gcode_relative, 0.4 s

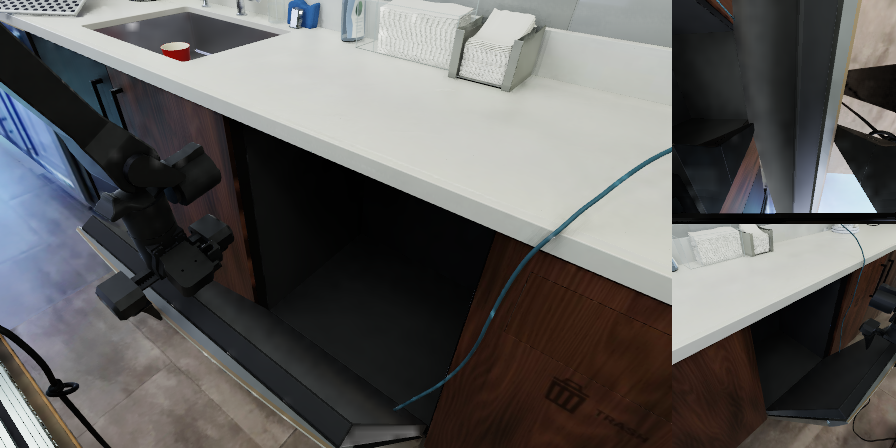R 298 27 -142, 8 1 -100, -100 0 -8, 86. Camera 122 -410 332, 60 49 -63, 64 -77 1

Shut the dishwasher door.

G91 G1 X16.5 Y0.0 Z13.2 A-0.1 B-3.4 C0.0 S86.0
